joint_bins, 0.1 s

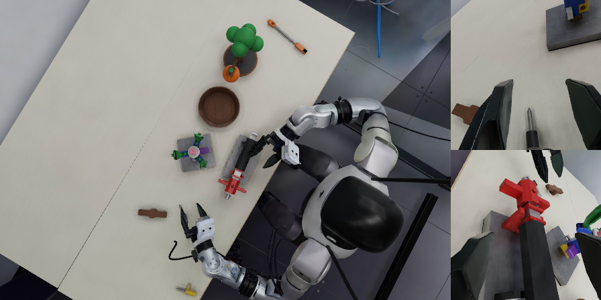R joints -19 -45 27 -28 1 -4 44, 214 6 110, 19 91 -35, 80 6 60, 69. L joints 2 46 14 -5 -13 4 -43, 299 238 76, 77 -48 -41, -62 -69 -37, 41. Camera 293 65 1083, 2 -3 -100, -83 -56 0

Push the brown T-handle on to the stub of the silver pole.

128 128 128 128 128 128 128 220 124 131 126 138 136 113 127 130
